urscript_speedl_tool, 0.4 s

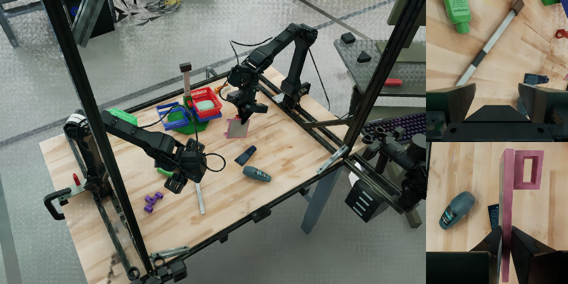R 114 874 900, -18 86 -48, -56 31 77, 6. L -75 910 702, 31 81 50, 48 -59 65, 57. Camera 1036, 0 74 67, 100 0 0

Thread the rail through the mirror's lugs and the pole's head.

speedl(in_tool([-0.096, 0.020, -0.066, -0.10, 0.01, -0.02]), a=5) # right
rq_move(255) # right
speedl(in_tool([-0.003, -0.010, 0.024, 0.22, -0.16, 0.22]), a=5) # left
rq_move(107) # left
